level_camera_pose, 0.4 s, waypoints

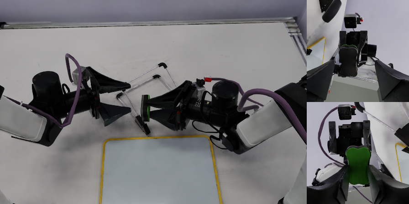R -5 592 400, -89 17 41, 5 96 -28, 29. L -77 584 425, 89 14 44, 1 -96 28, 72. Camera 715, 0 82 58, 100 1 0
R499648350411517541505596472029 L481646356589514544501404528072

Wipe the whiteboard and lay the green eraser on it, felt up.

R499646349410513542501596472000 L481645356588512545499404527072
